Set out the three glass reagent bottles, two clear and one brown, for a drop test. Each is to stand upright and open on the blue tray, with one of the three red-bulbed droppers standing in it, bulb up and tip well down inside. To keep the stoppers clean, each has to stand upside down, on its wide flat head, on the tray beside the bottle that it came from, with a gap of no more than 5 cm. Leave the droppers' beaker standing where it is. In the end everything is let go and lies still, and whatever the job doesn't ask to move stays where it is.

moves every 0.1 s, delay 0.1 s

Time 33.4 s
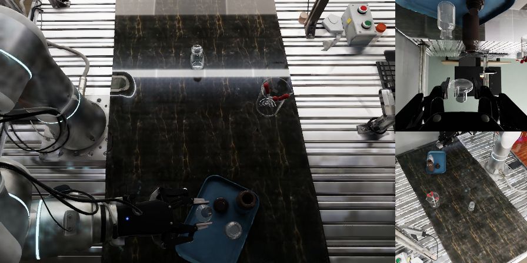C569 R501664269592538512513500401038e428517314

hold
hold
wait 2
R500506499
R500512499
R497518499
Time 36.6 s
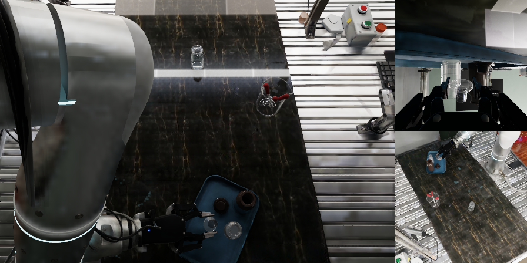C569 R505700265592538512513500401038e465552287

R501516500
R502514499
R504512498
R503507499500500499514
R501502501500500499514
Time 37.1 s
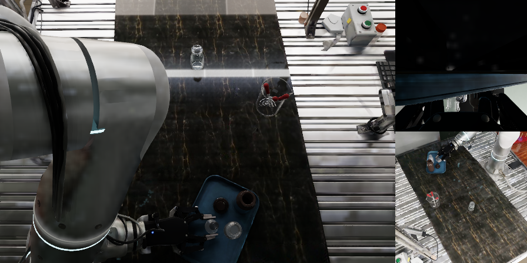C569 R506706265592538512513500401038e468558285

R500499500500501500514
R502496499500500499507
R504487499499500499500
R505479498
R504466498499501498500
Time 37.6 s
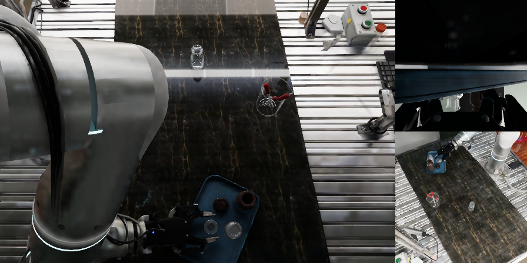C569 R507704264592537512513500401052e467556285

R503457498e475458519
R502453498
R505450498
R502453500499500499527
R497457500500500501527
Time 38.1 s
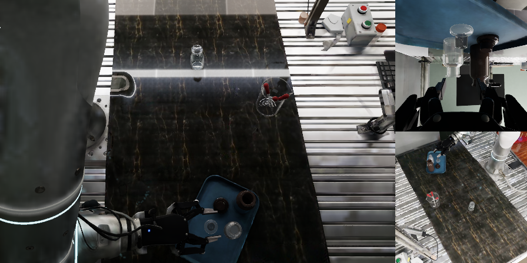C569 R507686265592537512513500401052e456539295

R498472499500500500525
R503483498499500498510
R501496500
hold
hold
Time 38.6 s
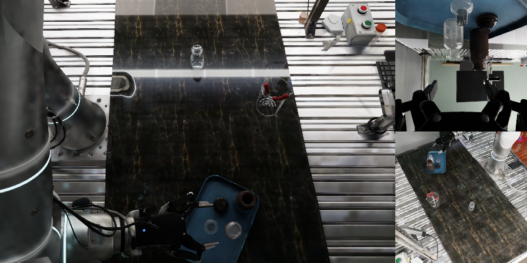C569 R506677264592538512513500401078e449530303

hold
R508501517500496500500e502500504
R525506559501484501500e510500514
R542511619501469501500e518501527
R544512673502455500500e524501541
R526507625502468500500e516501529
R507506640502464500500e515501535
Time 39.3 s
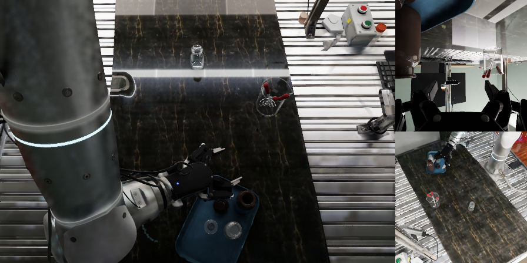C569 R520681308579538547551501414078e454530312

R482507673501454500500e515500546
R486501639502464499500e511500537
R464500632502465499500e508500536
R442502631501461498500e505501539
R456496603503471498500e504501529
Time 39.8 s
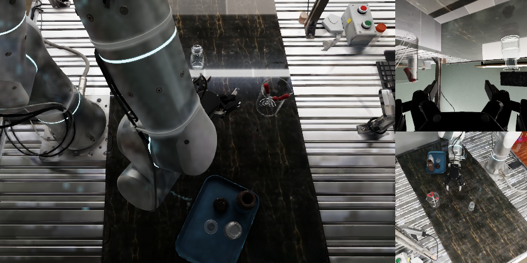C569 R511683372539537584591501458078e459530328

R457497575502477499500e502501523
R465500549501483499500e501501517
R477498536502489499500e501501511
R492500511500497500500
hold
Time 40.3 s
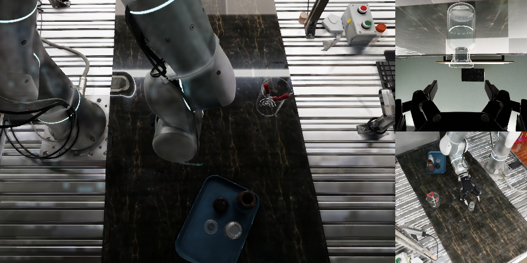C569 R495682402511534593599500488078e460530339

hold
hold
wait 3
R501512499e515511501
R502539499e542534504
R500563498e563556505
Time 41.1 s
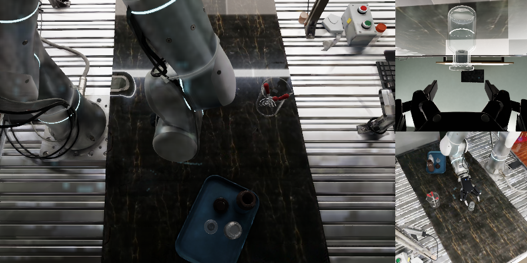C569 R496685402511534593599498488078e463532339

R495561497e556555503
R494535497500500503500e531533500
R498512499
R501502499
hold
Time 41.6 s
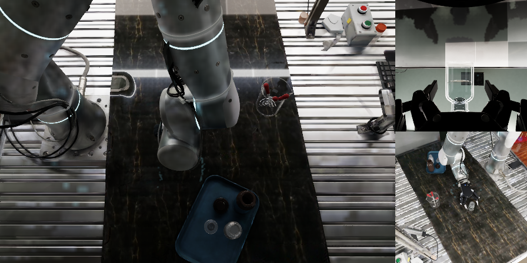C569 R494702401511535593599500489078e479547340

hold
hold
R501499500500500500460
R501499500500500500460
R501499500500500500460
R501499500500500500460
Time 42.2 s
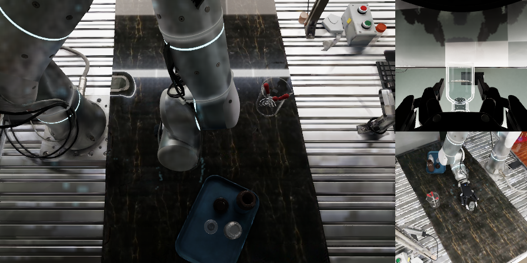C569 R494702401511535593599500489051e479547340

R501499500500500500460
R500499500500500500460
R502493501501500499460
R504487502501500498490
R502466500
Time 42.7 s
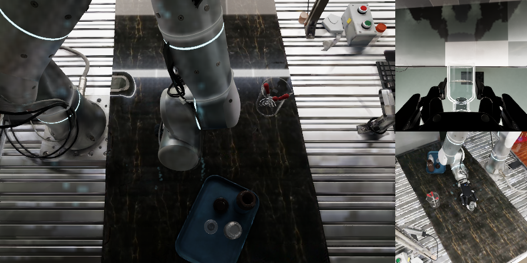C569 R495700402511534593599499489045e477546340

R497449498499500501490
R499461499
R501481502
R499498501
hold
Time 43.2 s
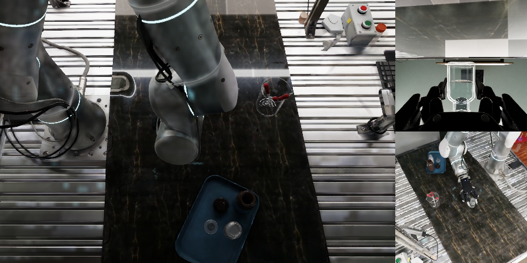C569 R495687401511534593599500489045e465534338

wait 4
R505499495500502500490e500500496
R519497481500508500490e497498487
R538494459499515500490e491494475
R554491435499522500490e483490464
R564486412498529499490e475487457
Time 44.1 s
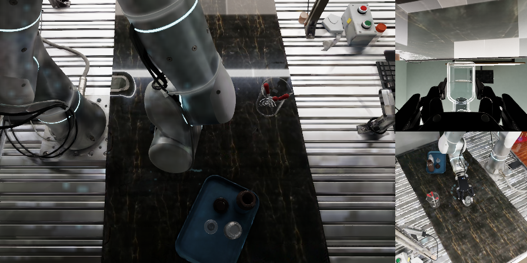C569 R504686391523535591597501475045e462532333

R566482388498534498490e466485454
R558477369499537498490e458484454
R544475350499539499490e452484458
R527472340499540499490e446484465
R511480398499525498490e464489481
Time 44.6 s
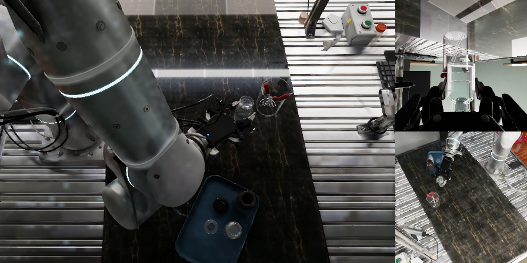C569 R530677332570537561566500425045e446526313

R498479398499525498490e464490486
R486476379501531499490e457489487
R470472353500536499490e449488489
R460472369500532498490e454490495
R458475395499527497490e462492500
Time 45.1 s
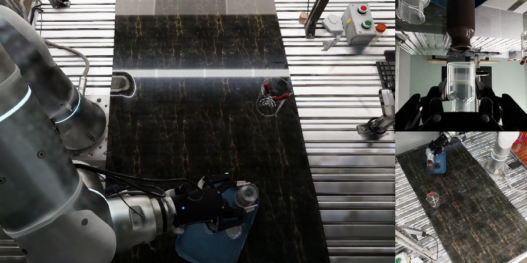C569 R524667273591536519520501402045e426521306

R462480422499521498490e472494502
R474488454500512499490e482496503
R488494481500505499490e492498501
R497497495
R501498500
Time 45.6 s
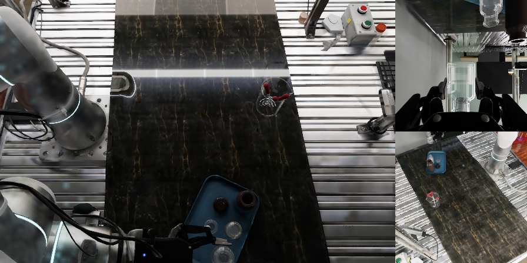C569 R511661246594534496495500400045e416519305

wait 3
R501507499e506504492
R503530498e520515471
R502560496501499501490e537532446
R499586499503499502490e547550429
R495595501503500502490e546562426
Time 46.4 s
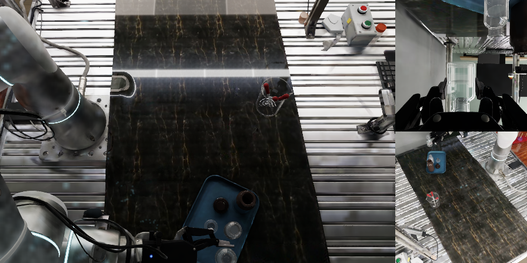C569 R513672245595532496496498400045e423526294

R490589505503501502490e536562437
R490564507502501502490e522546458
R493533505e510523481
R498511502
R500502499
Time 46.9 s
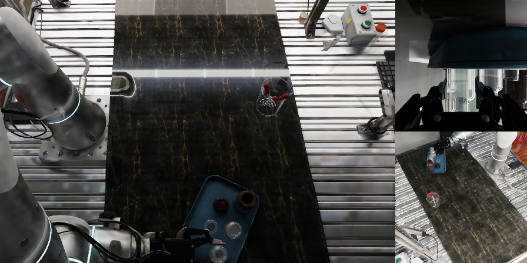C569 R511700247594534496496500400045e436546272

hold
hold
hold
R500500500500500500516
R500500500500500500516
R500498500500500500516
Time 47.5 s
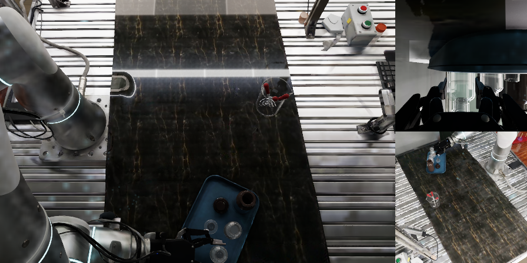C569 R511700247594534496496500400045e436546272

R500497500500500500509
R499487500500500492500
R497477500500500485500
R490480498501502483500
R490481498501501482500
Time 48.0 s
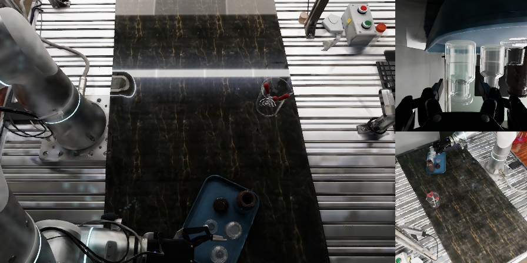C569 R512692247598519496496499400060e433550267

R494492500501501489500
R496504499
R500502502
hold
hold
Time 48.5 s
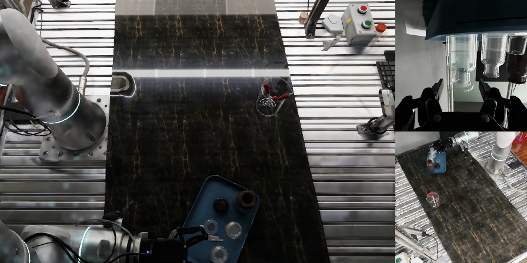C569 R510689246600507495495500400060e428558259

hold
R500500500500500500460
R500500500500500500460
R500500500500500500460
R500500500500500500461
R500500500500500500463
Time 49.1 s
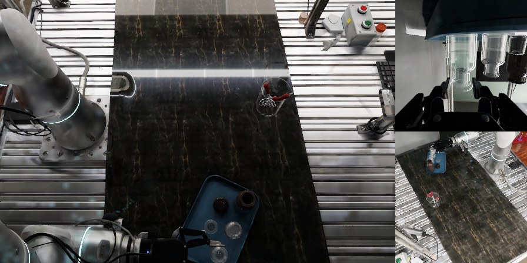C569 R510689246600507495495500400038e428558259

R500500500500500500463
R501495499500500500463
R501490499
R501477499
R501467499499500500490
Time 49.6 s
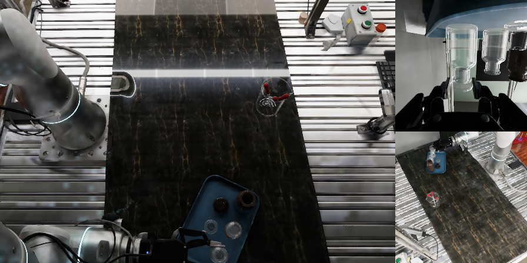C569 R510687246600507495495500400038e427554262

R496460504497500504490
R490459510497499508490
R486461515498499510490
R484466515498500512490
R485476513498500510490
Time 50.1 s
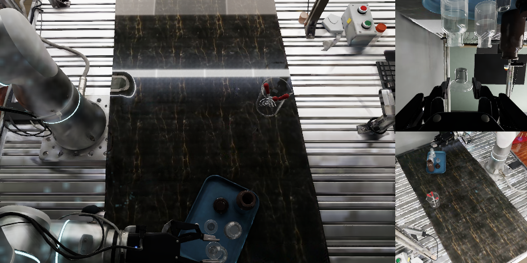C569 R505673250598520496496500400038e421534281

R490481511498500507490
R490490508500500507490
R491492508500500506490
R493492506499500505490
R495494505500500504490
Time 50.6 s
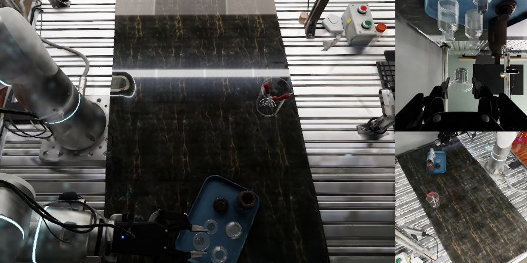C569 R498669254594534496496499400038e413520302

R485484509501500509490
R473476513501500515490
R488471509477489509490
R505478507457476501490
R504495505456474501490
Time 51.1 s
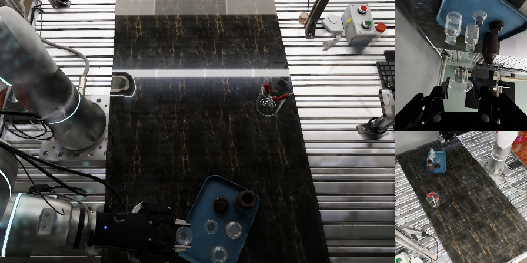C569 R490663257587549495507479403038e401513323

R501500502456475502490
R500500501456476502490
R500500500456476502490
R500500500456476501490
R500499500456475501490
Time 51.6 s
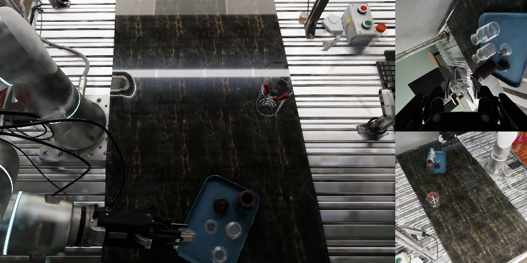C569 R491662259587549496544418465038e400513324

R500500500456476502490
R500500499456476502490
R501499500456476502490
R500499500456475501490
R500499500456475501490
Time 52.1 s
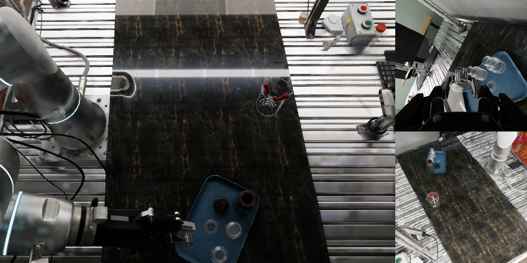C569 R491663259587549496542430558038e400513324

R500500498456476502490
R500500499456476502490
R501499500456476501490
R501498499476487500490
R500499500496497500490
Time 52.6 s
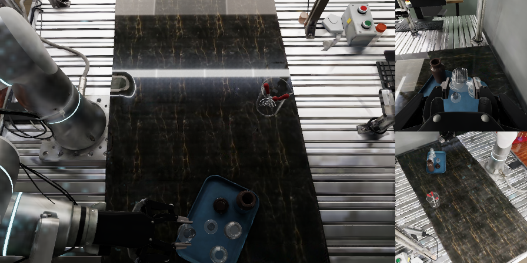C569 R490663258587548496506498600038e400513324

hold
hold
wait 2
R502504500e503501496
R505515497e514504480
R509531495e528509458
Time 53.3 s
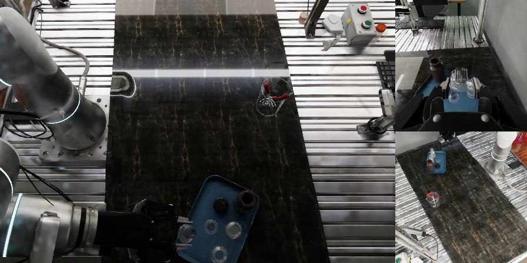C569 R491663258588548496504500600038e402514321

R509549494502500501490e540518439
R508564494503500501490e547529426
R506573493503500501490e549540420
R502577495503501502490e546548423
R498574497502501502490e538550434
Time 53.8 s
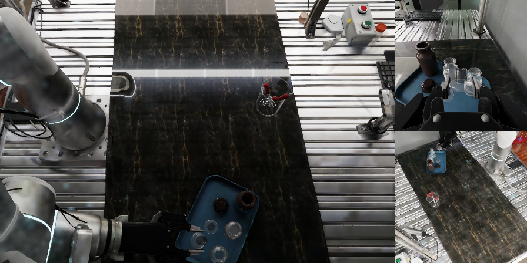C569 R497687254588547497503501600038e419525294

R495562500e529545449
R494543500501501502490e518531468
R496521500e507514486
R498506500
hold
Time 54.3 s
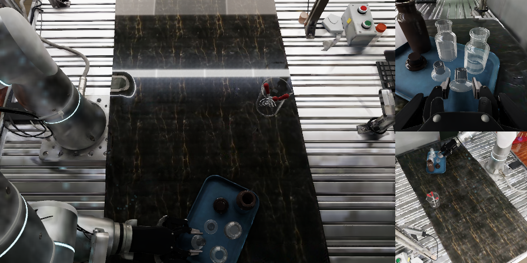C569 R496707254588548496504500600038e429540275

hold
hold
hold
R500500500500500500515
R500500500500500500515
R501498499500500500515
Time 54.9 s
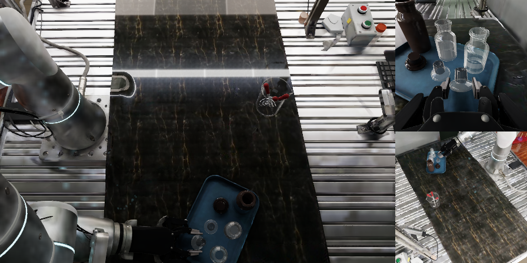C569 R496707254588548496504500600041e429540276

R502496499500500500508
R503486498499500499500
R505478498498500499500
R504463500
R504451502
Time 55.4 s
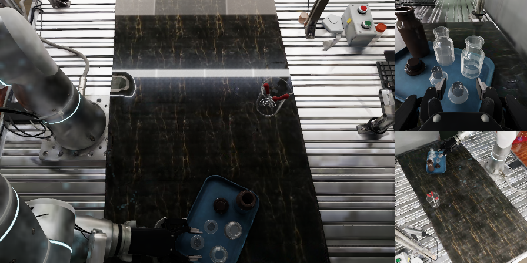C569 R496702253587548495505501600052e427536280

R505443501e477462551
R505442501498499498500
R501445501499499499474
R497448501500500500474
R500466501499500500476
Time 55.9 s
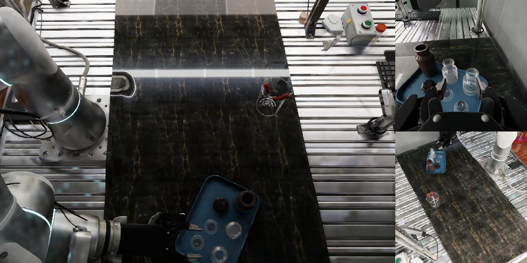C569 R496679254587549496505499600041e416521301

R503483502498499499495
R502497504
R501500503
R501499502
R501499502
hold
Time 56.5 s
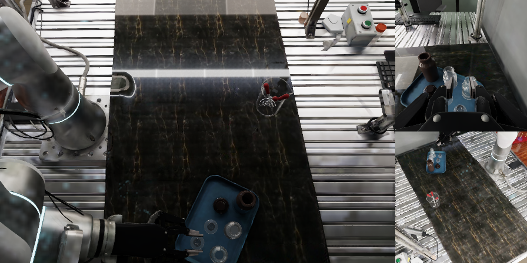C569 R496673254587549496505500600026e411517309

hold
hold
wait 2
R502501503500498500500e501500500
R509502511498493501500e505501499
R518504522496485503500e510502499
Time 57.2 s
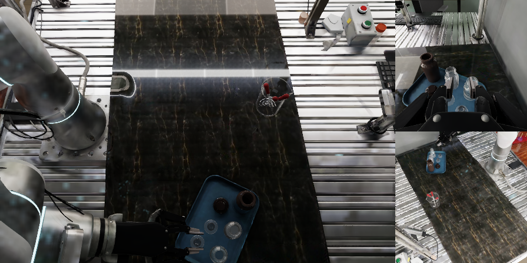C569 R497673255587549498502500600026e412517309

R527505535493476504500e516502498
R535505544491469505500e521503498
R538506553490463505500e526504500
R540506560488458505500e530505501
R538508563486455505500e533506504
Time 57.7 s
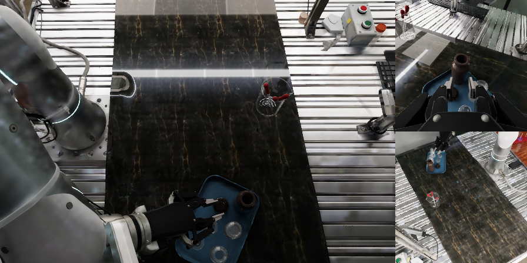C569 R508676276575558531454512588026e420518310

R538508565484451504500e535507508
R537507566483449503500e538507512
R538505564483448502500e538508517
R538502562482448501500e538508521
R541500559482449500500e536509525
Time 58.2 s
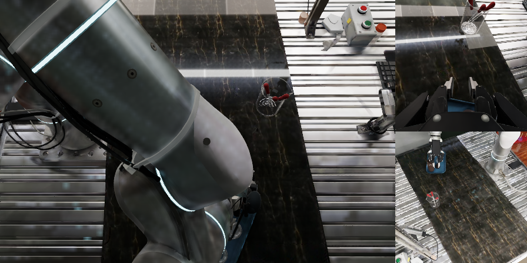C569 R521681304528577557404522517026e436521315

R544496560482451499500e533509528
R546494560482453497500e530509530
R547490561484456496500e526508532
R545488561486460496500e523509532
R543487556487465495500e519508530
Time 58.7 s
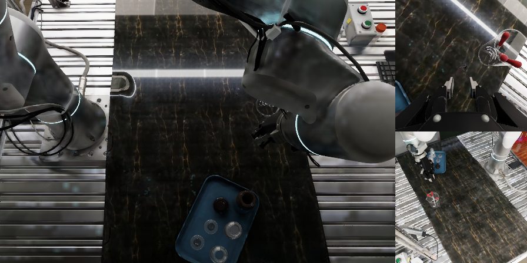C569 R540678328489593534424515436026e450525328

R538487553489470495500e514507527
R531488547491476496500e511506522
R523491537494483497500e508505517
R514495524497490498500e505503511
R506498510499496499500e502501505
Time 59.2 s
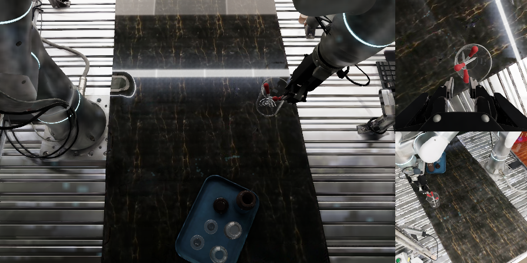C569 R555672348485598512458505409026e456528339

R502500502
hold
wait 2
R500507500
R499513501
R498518501
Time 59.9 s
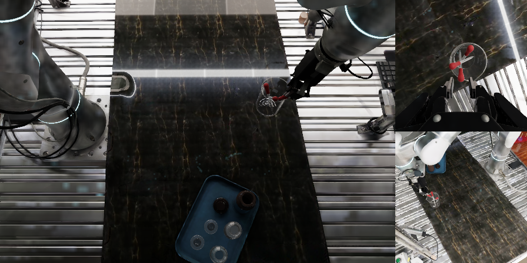C569 R556673349486598511460505408026e457528340

R496519501
R496518501
R497514501
R499510501
R502507502
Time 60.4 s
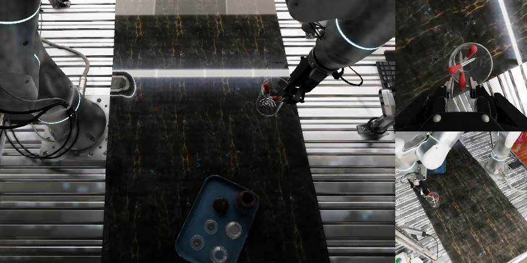C569 R555680350486598511460505408026e459530340

R502503502500500500474e503502494
R502501501500500500474e501501493
R502500502501500499475
R501500501500500499493
R500500501500500500493
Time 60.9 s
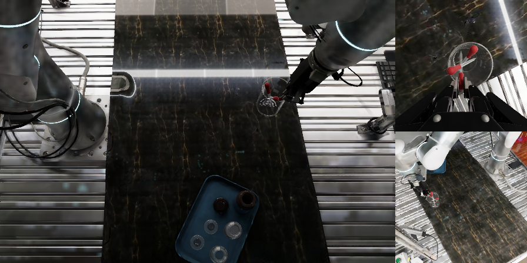C569 R556681350486598511460505408008e460530339

R499500500500500500493
R501497501
R503493501
R506486500500500499493
R510479498
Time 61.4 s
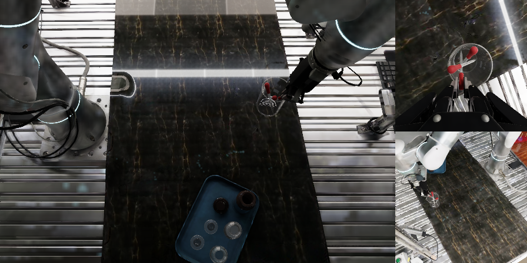C569 R556680350485598511461505408008e460530339

R515471495500501498493
R520465492
R524459489
R527455488
R522452491e495497491
